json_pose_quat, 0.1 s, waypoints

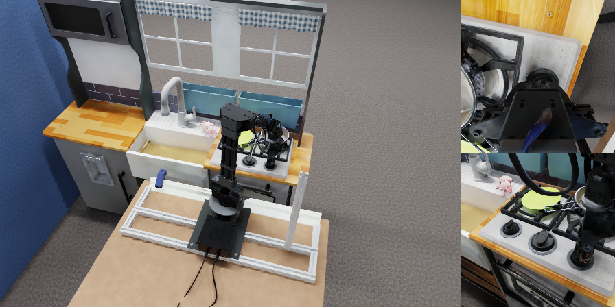R 254 -93 30, 0 -1 -100, -98 -20 0, 29. Camera -605 -182 895, 69 19 -70, 27 -96 0
{"arm": {"position": [0.254, -0.093, 0.030], "rotation": [0.004, 0.775, -0.631, 0.006], "gripper": 0.029}}

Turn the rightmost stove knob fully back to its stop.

{"arm": {"gripper": 0.000}}
